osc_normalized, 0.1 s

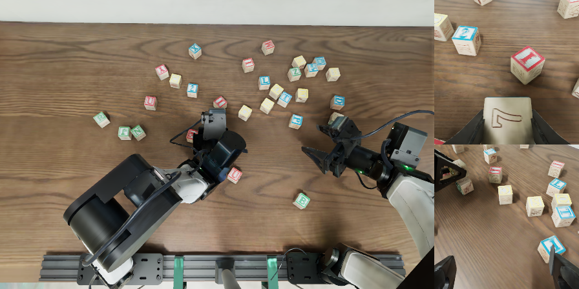R 298 -217 138, 57 68 -47, 77 -64 0, 68. L 371 32 59, 87 2 -50, 1 -100 -1, 30. Camera 62 34 787, 32 -2 -95, 0 -100 2

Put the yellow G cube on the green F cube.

[0.000, 0.000, 0.000, 0.000, 0.000, 0.000, -0.42, 0.001, 0.002, -0.007, 0.000, 0.000, 0.000, 0.72]
